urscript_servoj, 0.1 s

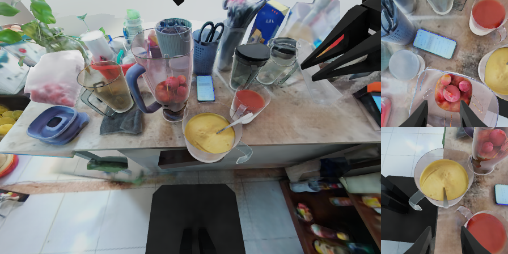R joints -82 68 67 -115 -112 46 68, 399 -182 257, -7 70 -71, 100 10 -1, 28. L joints 116 -34 -94 102 109 -2 -71, 533 49 317, 21 -37 -90, -94 -34 -8, 32. Torso joints 80. Base. Camera 217 25 381, 50 0 -86, -1 -100 0
servoj([-1.4370, 1.1936, 1.1710, -2.0126, -1.9490, 0.8055, 1.1931]) # right
rq_move(182) # right
servoj([2.0283, -0.6018, -1.6410, 1.7765, 1.9057, -0.0434, -1.2417]) # left
rq_move(174) # left
set_torso([0.080])
set_base([0.000, 0.000, 0.0000])

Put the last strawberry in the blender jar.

rq_move(179) # right
servoj([2.0287, -0.6018, -1.6361, 1.7708, 1.9057, -0.0455, -1.2472]) # left
rq_move(172) # left
set_base([0.000, 0.000, 0.0004])
